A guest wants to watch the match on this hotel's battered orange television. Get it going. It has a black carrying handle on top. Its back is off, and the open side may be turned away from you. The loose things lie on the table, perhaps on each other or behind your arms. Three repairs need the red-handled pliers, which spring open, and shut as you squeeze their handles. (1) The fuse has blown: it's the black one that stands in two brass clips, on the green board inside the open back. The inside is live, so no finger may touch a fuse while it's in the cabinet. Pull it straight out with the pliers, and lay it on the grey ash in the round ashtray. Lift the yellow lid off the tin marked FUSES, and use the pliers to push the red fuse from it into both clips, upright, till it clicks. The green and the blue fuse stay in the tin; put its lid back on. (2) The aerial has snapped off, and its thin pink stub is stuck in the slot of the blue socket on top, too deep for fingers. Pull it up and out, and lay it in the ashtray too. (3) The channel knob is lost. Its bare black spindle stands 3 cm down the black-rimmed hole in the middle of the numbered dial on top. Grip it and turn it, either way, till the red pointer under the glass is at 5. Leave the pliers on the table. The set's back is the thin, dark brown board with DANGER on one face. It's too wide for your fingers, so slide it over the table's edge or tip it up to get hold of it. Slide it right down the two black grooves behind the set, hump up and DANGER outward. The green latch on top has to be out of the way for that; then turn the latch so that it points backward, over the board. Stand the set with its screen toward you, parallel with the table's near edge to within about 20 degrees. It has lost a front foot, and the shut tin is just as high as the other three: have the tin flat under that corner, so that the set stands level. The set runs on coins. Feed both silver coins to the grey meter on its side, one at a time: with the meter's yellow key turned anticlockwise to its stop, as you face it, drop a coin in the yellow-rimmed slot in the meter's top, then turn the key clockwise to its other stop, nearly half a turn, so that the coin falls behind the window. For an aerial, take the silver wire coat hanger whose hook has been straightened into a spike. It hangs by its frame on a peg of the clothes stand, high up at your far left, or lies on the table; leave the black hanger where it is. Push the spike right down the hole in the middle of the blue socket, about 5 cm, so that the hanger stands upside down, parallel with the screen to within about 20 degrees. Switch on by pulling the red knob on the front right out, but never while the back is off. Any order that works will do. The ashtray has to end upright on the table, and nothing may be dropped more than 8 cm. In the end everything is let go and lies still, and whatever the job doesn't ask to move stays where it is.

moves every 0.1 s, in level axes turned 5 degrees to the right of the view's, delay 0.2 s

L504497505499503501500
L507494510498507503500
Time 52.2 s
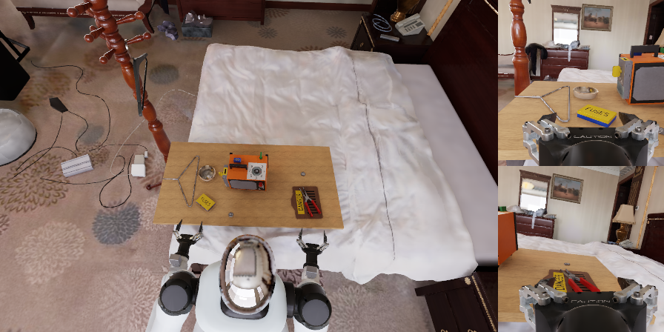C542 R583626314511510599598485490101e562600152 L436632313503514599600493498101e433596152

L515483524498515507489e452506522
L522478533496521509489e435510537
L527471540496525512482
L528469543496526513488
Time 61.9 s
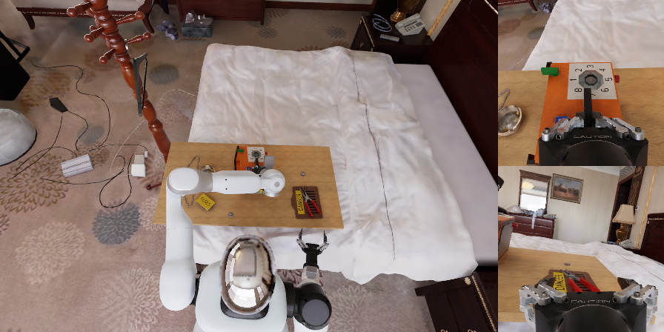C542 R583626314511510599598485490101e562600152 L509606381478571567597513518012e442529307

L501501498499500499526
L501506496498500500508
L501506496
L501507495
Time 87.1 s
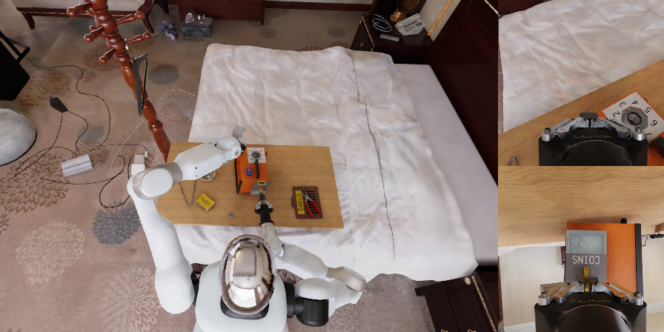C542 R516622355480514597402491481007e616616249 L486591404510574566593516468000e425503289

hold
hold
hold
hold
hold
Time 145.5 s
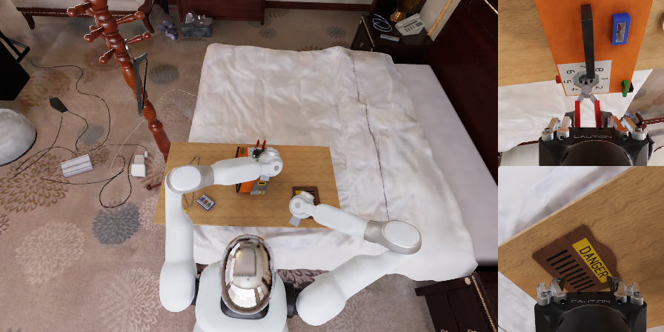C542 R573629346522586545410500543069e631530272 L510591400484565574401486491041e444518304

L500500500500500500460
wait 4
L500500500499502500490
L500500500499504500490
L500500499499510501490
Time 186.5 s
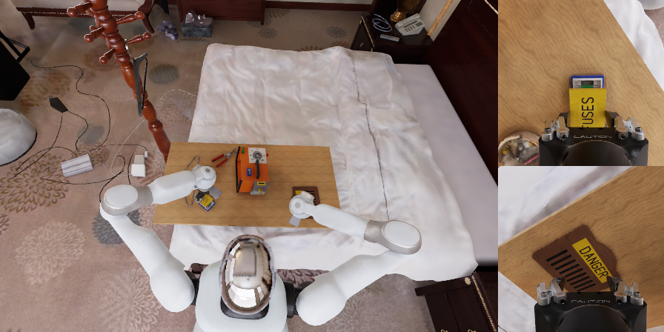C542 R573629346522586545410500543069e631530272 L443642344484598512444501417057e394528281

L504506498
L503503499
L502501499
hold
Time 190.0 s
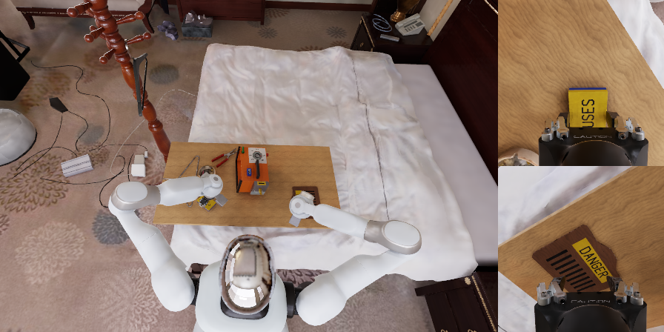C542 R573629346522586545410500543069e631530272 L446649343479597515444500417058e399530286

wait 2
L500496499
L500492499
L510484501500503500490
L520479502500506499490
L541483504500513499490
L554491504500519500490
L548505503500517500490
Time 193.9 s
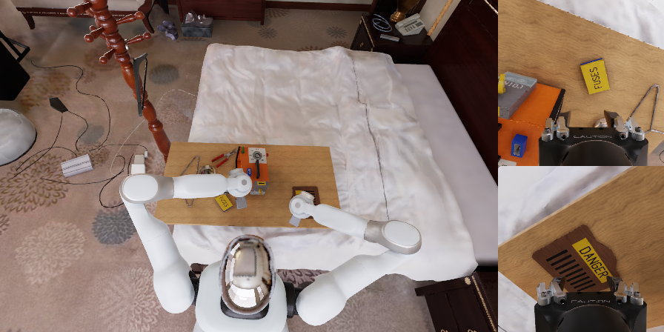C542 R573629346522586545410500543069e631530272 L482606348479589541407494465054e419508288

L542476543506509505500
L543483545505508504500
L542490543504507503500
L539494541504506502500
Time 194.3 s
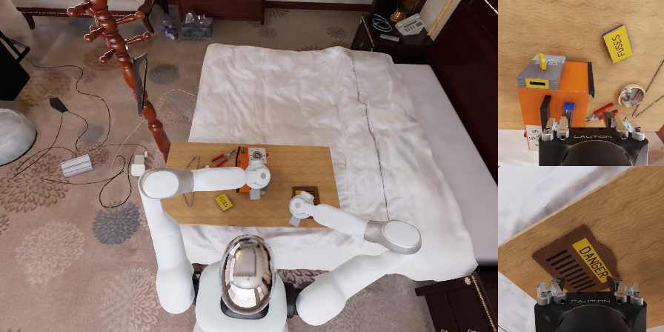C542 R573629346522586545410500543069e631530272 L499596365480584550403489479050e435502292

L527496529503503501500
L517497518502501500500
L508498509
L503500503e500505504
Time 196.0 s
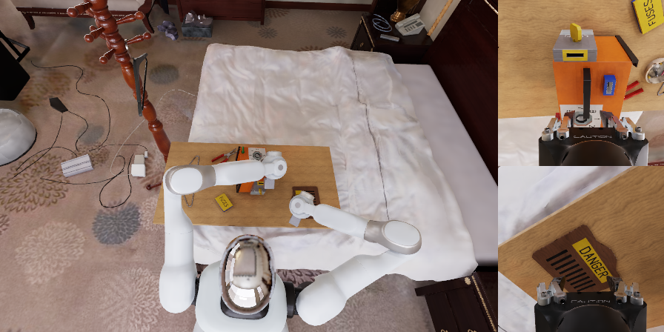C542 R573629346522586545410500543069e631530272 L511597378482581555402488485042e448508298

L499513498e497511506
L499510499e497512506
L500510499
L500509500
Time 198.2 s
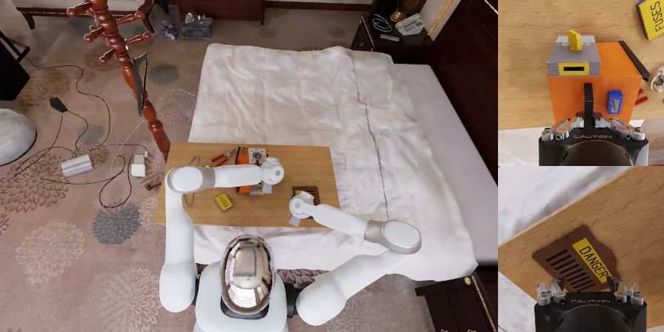C542 R573629346522586545410500543069e631530272 L510607376481583553402486486012e445514301

L491467502502510498490
L485476496501517498490
L481484493501520498490
L481488493502521498490
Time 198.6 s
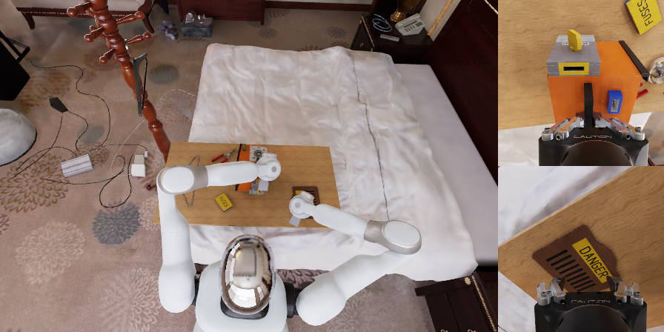C542 R573629346522586545410500543069e631530272 L507598374490584554401488501012e435511297

L481491492501521498490
L481492493500520498490e449514480
L482491495500520497490e453516479
L484490495501520497490
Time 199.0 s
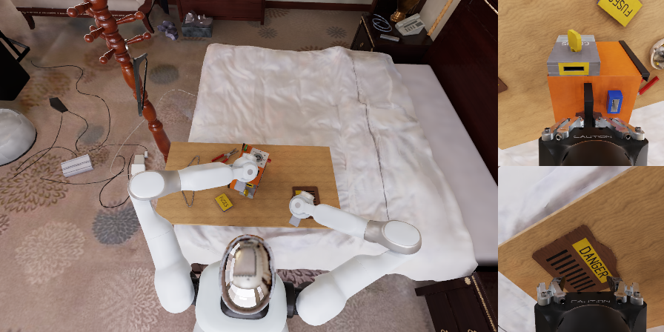C542 R573629346522586545410500543069e631530272 L500598369510585552406490533012e415513289

L484490495501520497490
L484491496500520497490
L485490497500519497490e493468471
L481489499500519499490e496472475
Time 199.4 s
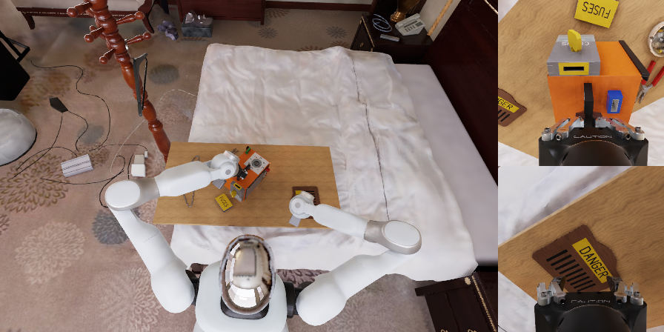C542 R573629346522586545410500543069e631530272 L495599364529586543422495562012e401517281

L478490503501519500490
L481490502500519499490
L486490500500519498490e499492492
L487491500500519498490e506486495
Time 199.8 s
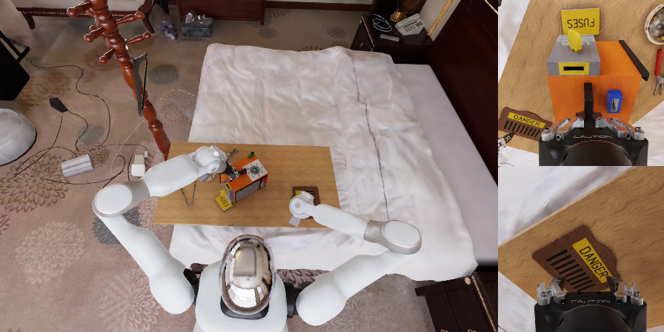C542 R573629346522586545410500543069e631530272 L488598360540587529446497584012e399511274

L486490500500520499490
L486491501500520499490
L490498503500514499490
L494505503500509499490
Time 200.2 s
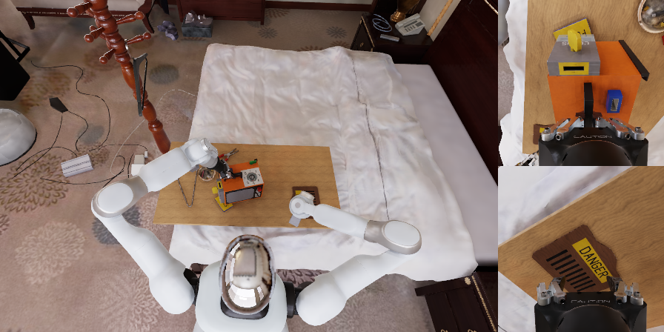C542 R573629346522586545410500543069e631530272 L483598356548587512475500597012e400509274

L498506503501505499490
L501503503
L501502505
L502503503
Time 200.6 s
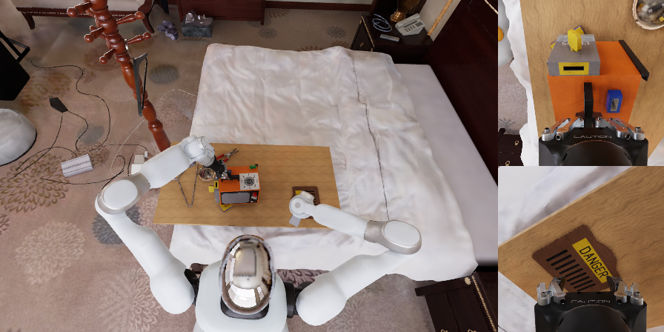C542 R573629346522586545410500543069e631530272 L481603357548587507483501599012e401511277

L502499502
L502497502
L502496502
L502496502
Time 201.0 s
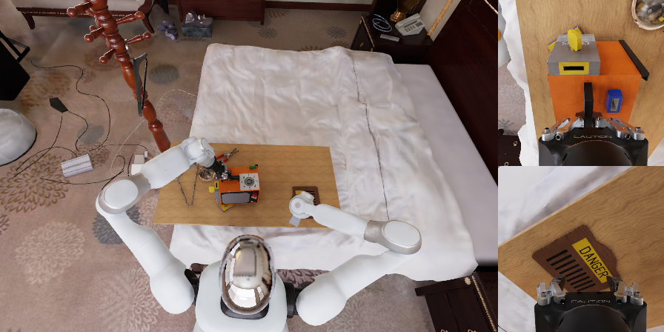C542 R573629346522586545410500543069e631530272 L481605357548587508483501599012e401511277

L502496502
L502496502
L501496502
L501496502
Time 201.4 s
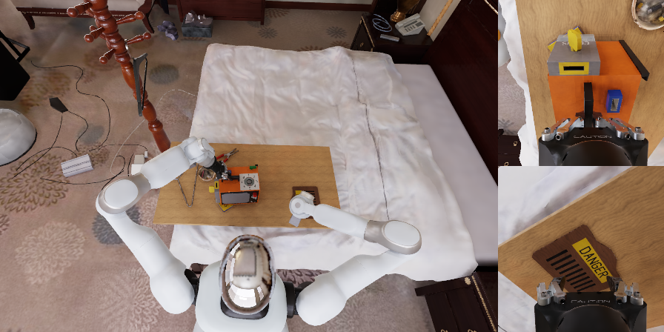C542 R573629346522586545410500543069e631530272 L481605357548587508483501599012e401511277

L501497502
L501497502
L501496502
L501496501
L501496501
L501496502500499499532
L501496502500499499532
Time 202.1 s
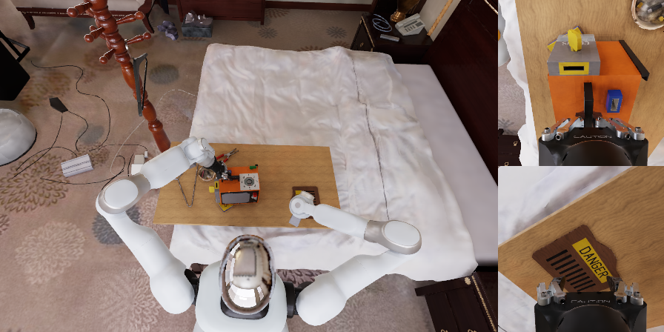C542 R573629346522586545410500543069e631530272 L481605357549587508483500599012e401511277

L499499501501500501526
L497503499500500501508
L497504498
L497504498
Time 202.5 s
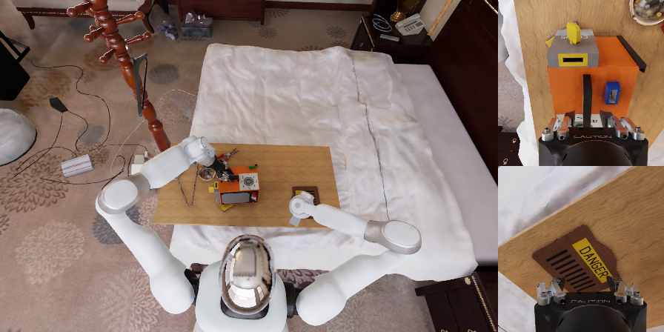C542 R573629346522586545410500543069e631530272 L482602358550586509483499599043e400511277

L497504498
L497504499
L497504498
L497504499
L497503499
L497503499
L497503499
L497503499
L497503499
L498502499
L499502499
hold
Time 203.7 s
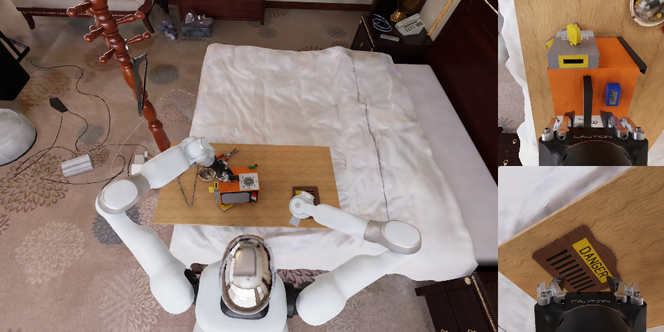C542 R573629346522586545410500543069e631530272 L482603358549587509483500599043e400511276

hold
R503501502499503501500 L497490499
R506502504498506502500 L495480499
R515504512496513506505 L495473501
R522507516494519509505 L495473502
R529508522494524510508 L497483502
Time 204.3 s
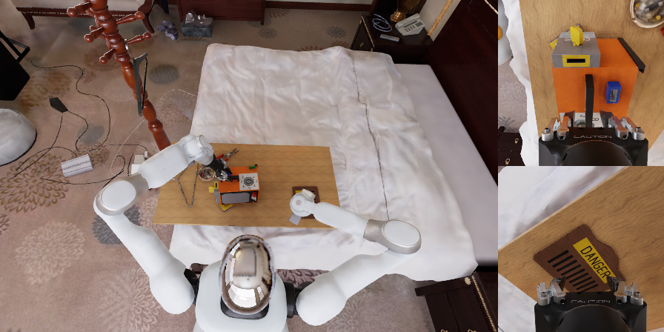C542 R575630346522588541413499549070e631531273 L481599357549587508483501599043e400510275

R530509523493526511506 L499493502
R532509525493527511508
R532509525493527511506
R532510524493527511507
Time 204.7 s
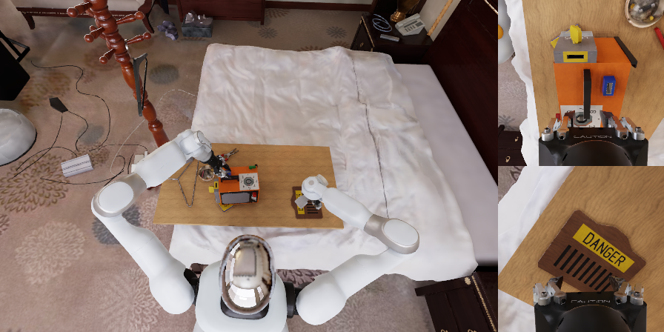C542 R587635354518596522439493579079e631534275 L479593357549587508483500599043e400508273

R533510524492527511505
R530509522493524510500
R529508521494523508500
R521506514495516506500e490503513
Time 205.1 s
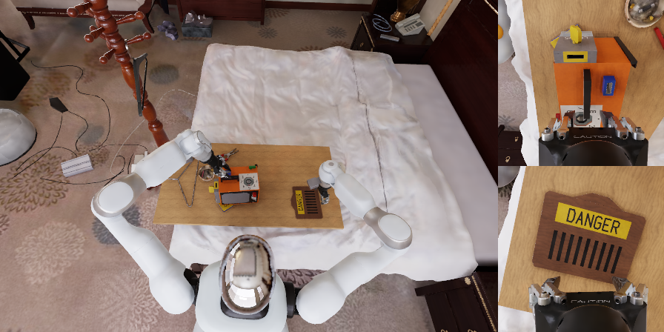C542 R598639363506600506473496596086e628538279 L479593357549587509483500599043e400508273

R514504511498510504500e492499509
R508501506499505501500
R504500502
hold
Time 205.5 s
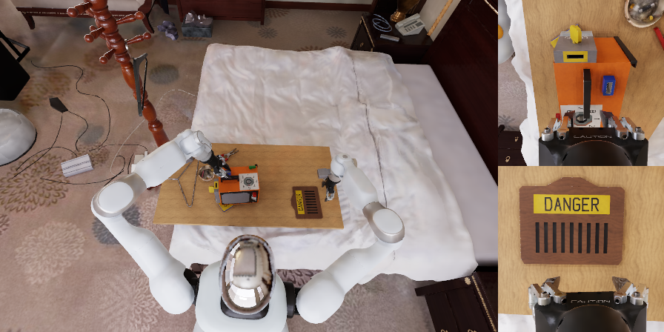C542 R604641367500600500490500599086e625539283 L479593357549587509483500599043e400508273

hold
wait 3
R498513500
R496527500
R496526498
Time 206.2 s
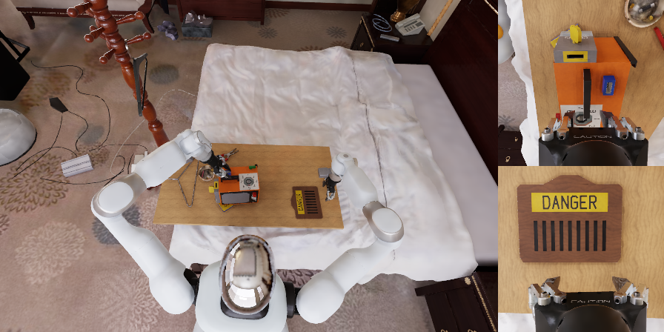C542 R604642367500600500490500600086e625540284 L480593357549587509483500599043e400508273

R498517498
R498510501
R498508501
R494504501501499500500
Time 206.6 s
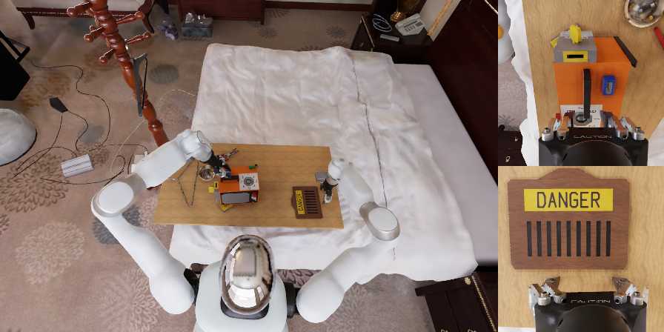C542 R602651367500600500490500599086e624543285 L480593357549587509483500599043e400508273

R490503501501498500500
R481503501500493500500
R475503502499490500500
R470503501500488500500
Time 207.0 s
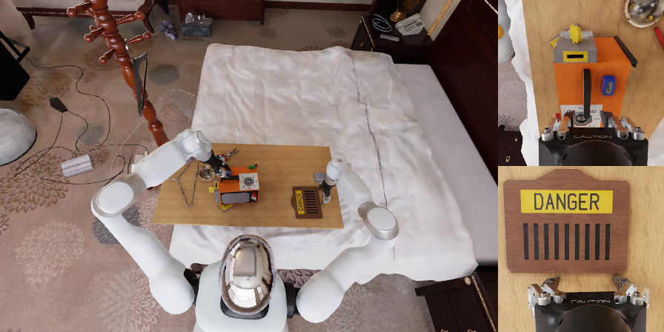C542 R600651368501600501486499599087e623543286 L480593357549587509483500599043e400508273

R470502501500486500500
R467502499499485501500
R468503499499485501500
R500500500500500500500
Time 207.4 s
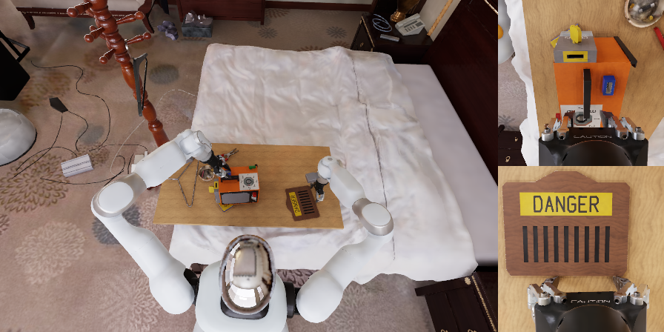C542 R591651369501600500473500596088e620543289 L480593357549587509483500599043e400508273

R500500500500500500500
R513501501
hold
R502500500
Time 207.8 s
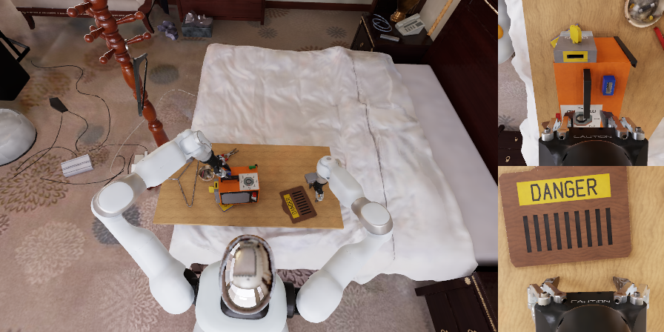C542 R589652369501600500466500594088e619543290 L480593357549587509483500599043e400508273

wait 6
R498499500503499493500
R495499501506497486500
R486498499506495484500
R486498498506495484500
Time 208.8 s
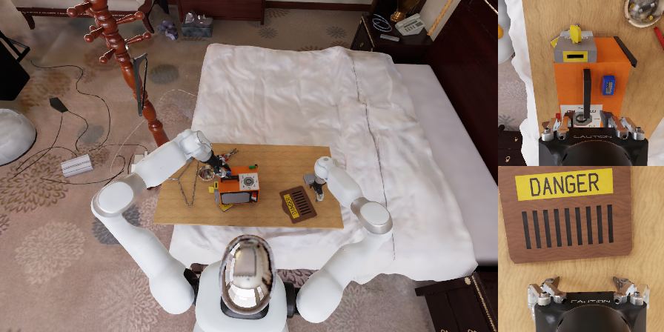C542 R591651369512599505465499594088e617541291 L480593357549587509483500599043e400508273

R487499498505495487500
R487501497504496491500
R486501497502496495500
R485501496500496499500
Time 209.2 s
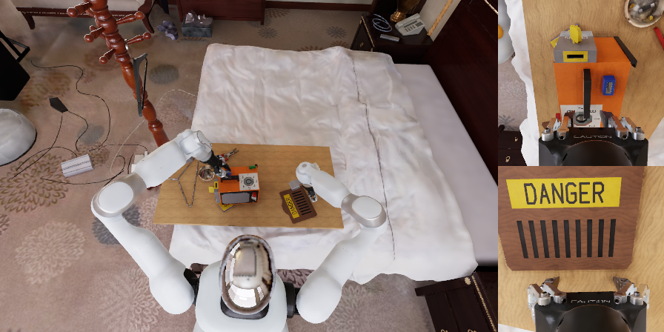C542 R587651369531594514460499592088e612538294 L480593357549587509483500599043e400508273

R481501497500493500500
R477500497500490500500
R472500495499487501500
R474501494499487501500
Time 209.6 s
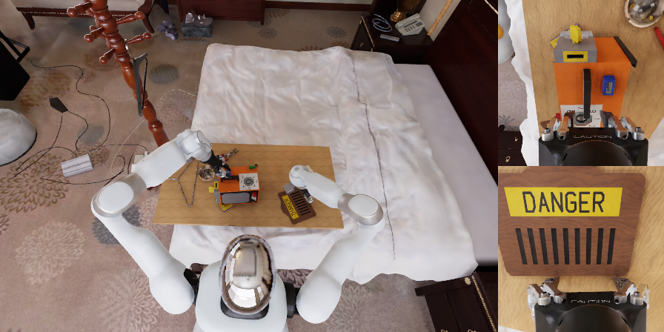C542 R580651368531594517452500588088e610537296 L480593357549587509483500599043e400508273

R475500493500488500500
R474500491500488500500
R474501490499487500500
R475501490499487500500
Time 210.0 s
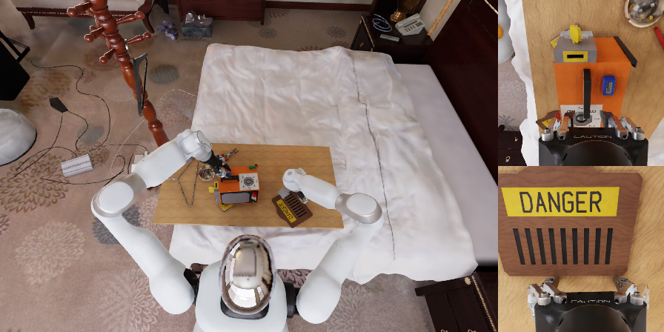C542 R570651366527594522437500578088e609535297 L480593357549587509483500599043e400508273

R475500489500488501500
R476500487500488501500
R477501486499487500500
R478501485499487500500
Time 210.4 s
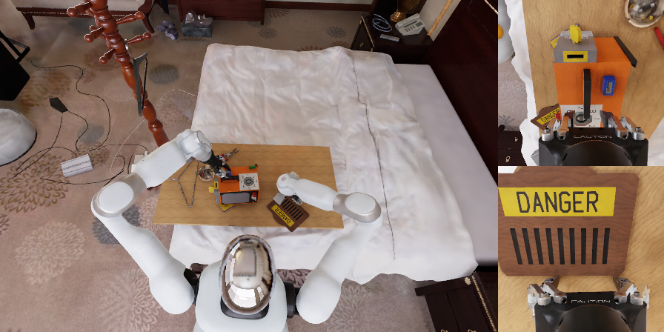C542 R561651362522594527425499566088e608534297 L480593357549587509483500599043e400508273

R478500484500487500500e501502500
R479500483500488500500e502503499
R482501485499490501500
R486501488499492501500
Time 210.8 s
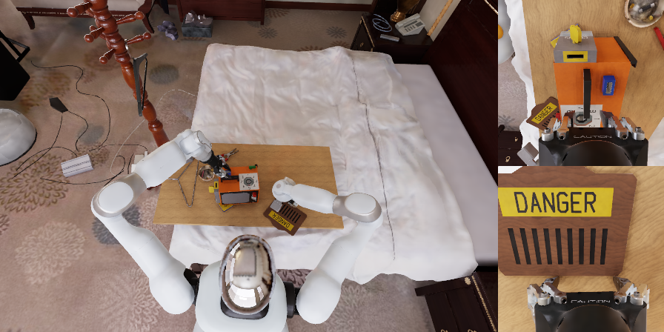C542 R553651357518593531414500551088e608533297 L480593357549587509483500599043e400508273

R492500494499496500500
R496500497
R498500499
hold
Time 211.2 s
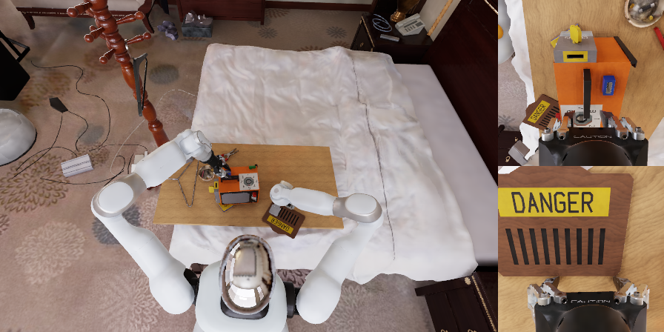C542 R549651354516594531411500545088e608533297 L480593357549587509483500599043e400508273

hold
R502489505 L503499498499498497500
R505478511 L506497495497496495500
R508465517501504505500 L514495487494492489500
R508460517500508509500 L521494481492489484500
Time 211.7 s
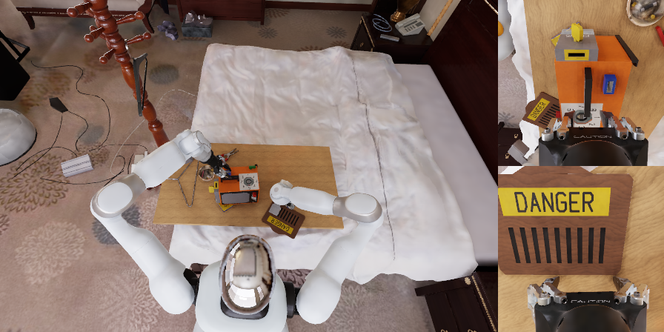C542 R550648355516594530410501544088e610532295 L480592356552585508480503598043e397510272

R510468515500514516491 L522500473489487481495
R508478512499519521491e537515472 L523504469487486480495
R512484509498520522487e536521471 L522514464486486480494
R509485509499520523492 L522520462486486480500e475529478
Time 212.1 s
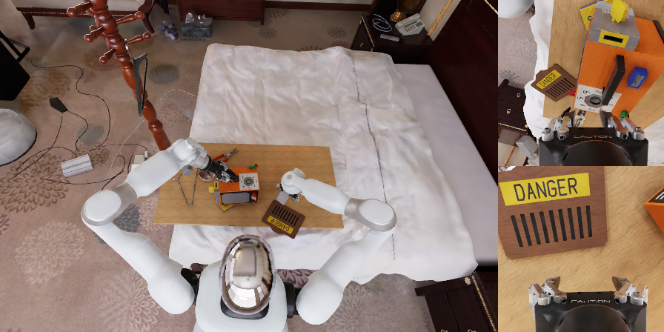C542 R553635359500596526422484560081e619531286 L489590347571569510464524590039e388518266

R510485509498520523489 L522529460484486480495e478532480
R511484509498520522492 L520536459483486482500
R512484510498520522489 L521542459482486482495
R512485509498520522492 L523544460482486481500
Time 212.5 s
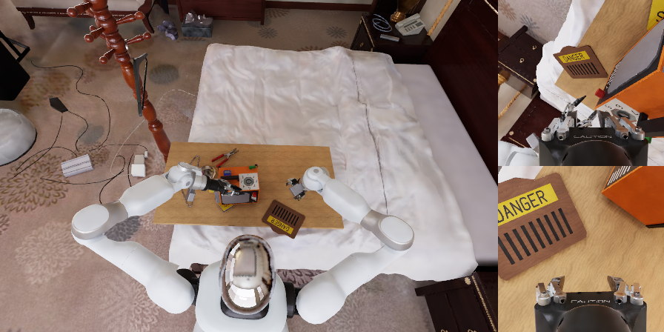C542 R556629362475593527452464580068e632539274 L498600334586548515457553573034e379531259

R512485509498520522489 L523548462481486481495
R512485508498520522492e517519471 L524548464481486482500e500538512
R513486508498520522489e515519471 L526549467481487482500e506542522
R512486508498519522492 L529546470481487481500
